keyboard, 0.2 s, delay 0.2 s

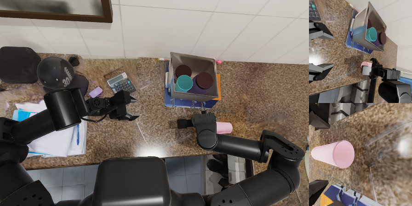R 376 900 139, 41 91 2, -3 0 100, 107. L -3 750 189, 75 64 16, 21 0 -98, 60. Camera 992, 10 96 28, 99 -11 0

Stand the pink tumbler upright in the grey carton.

R> d2 f15 w1 L> x1
